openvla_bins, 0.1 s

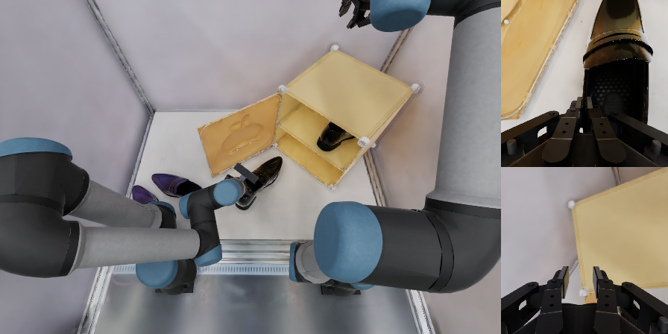R 251 -385 580, 7 -5 100, 55 84 0, 30. L -38 73 943, 10 0 99, 81 59 -8, 4. Camera 960, -2 -50 -87

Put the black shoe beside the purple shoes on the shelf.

128 128 128 128 128 128 90 129 126 126 128 129 128 0
